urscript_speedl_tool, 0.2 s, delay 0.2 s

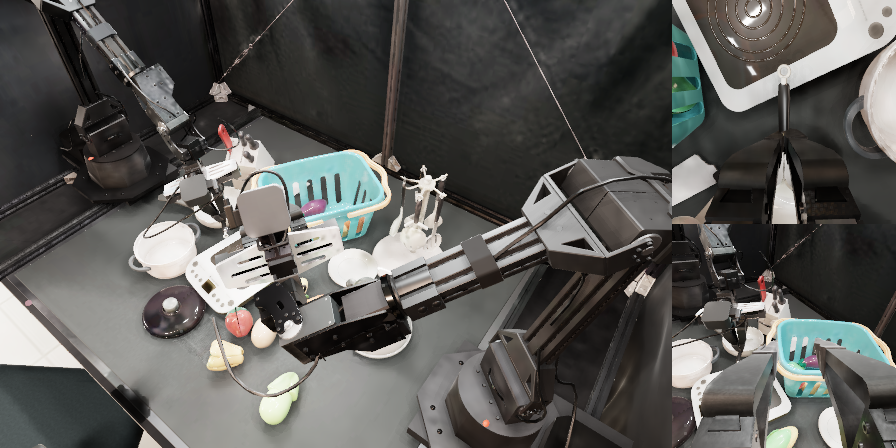R -89 429 444, -26 11 96, 95 -16 27, 34. L -239 674 675, 25 96 -15, -93 20 -30, 7. Camera 730, 0 72 70, 100 0 0

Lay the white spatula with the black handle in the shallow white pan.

speedl(in_tool([0.000, 0.000, 0.000, 0.00, 0.00, 0.00]), a=5) # right
rq_move(131) # right
speedl(in_tool([-0.004, -0.002, 0.001, 0.03, 0.01, 0.01]), a=5) # left
rq_move(181) # left
